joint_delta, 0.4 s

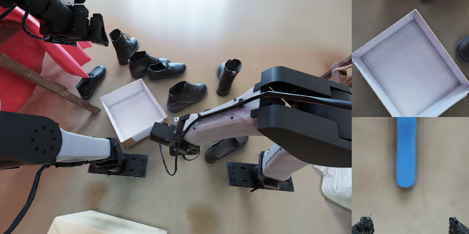R joints 77 104 48 -31 9 69, 90 16 117, 17 0 -99, 13 -99 2, 49. L joints 12 77 98 -85 6 10, 272 293 458, 45 -1 -89, 1 -100 2, 94. Camera -77 14 714, 46 7 -89, 9 -100 -3

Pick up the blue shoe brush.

R512567472597499519499
